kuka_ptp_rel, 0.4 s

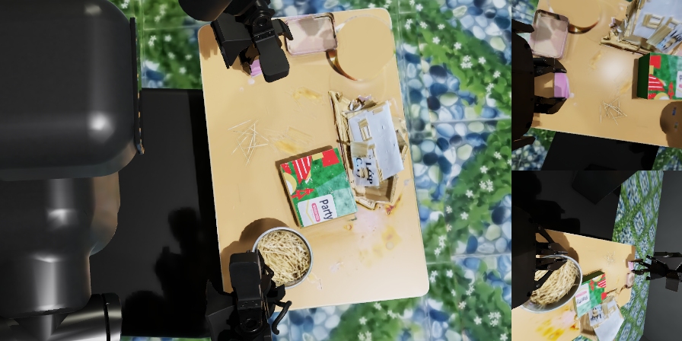R joints 21 -47 28 -105 10 1 44, 226 -149 89, 8 66 -74, 99 -1 10, 7. L joints 4 51 -41 -109 -15 44 -47, 285 251 46, 7 -23 -97, -97 -23 -2, 50. Camera 226 -184 1331, 2 16 -99, 99 -11 0

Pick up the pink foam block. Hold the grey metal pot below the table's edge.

R: PTP_REL {A1 9.49, A2 1.13, A3 4.44, A4 -9.06, A5 7.42, A6 6.11, A7 -7.72}
R: GRIP(0.0)
L: PTP_REL {A1 7.35, A2 -8.30, A3 9.01, A4 -2.99, A5 5.75, A6 7.69, A7 9.63}
L: GRIP(47.3)
